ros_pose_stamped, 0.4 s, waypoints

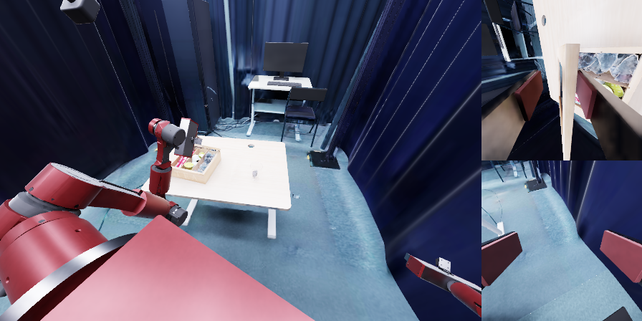R 630 -437 -14, 74 -2 -67, -3 -100 0, 92. L 568 570 226, 72 17 -67, -65 -16 -74, 38. Base. Head 31 39. Camera 83 30 674, 67 40 -63, 51 -86 0
right_pose: {position: {x: 0.6303, y: -0.4373, z: -0.0143}, orientation: {x: 0.914, y: -0.012, z: 0.405, w: 0.004}}
right_gripper: {position: 0.0916}
left_pose: {position: {x: 0.5684, y: 0.5702, z: 0.2259}, orientation: {x: -0.720, y: 0.564, z: -0.251, w: 0.317}}
left_gripper: {position: 0.0380}
base: {forward: 0.0000, left: 0.0000, turn_left: 0.000}
head: {pan: 0.547, tilt: 0.679}

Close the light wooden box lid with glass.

right_pose: {position: {x: 0.6303, y: -0.4372, z: -0.0143}, orientation: {x: 0.915, y: -0.012, z: 0.404, w: 0.004}}
left_pose: {position: {x: 0.5558, y: 0.5663, z: 0.2099}, orientation: {x: -0.715, y: 0.561, z: -0.259, w: 0.327}}
left_gripper: {position: 0.0373}
head: {pan: 0.545, tilt: 0.678}
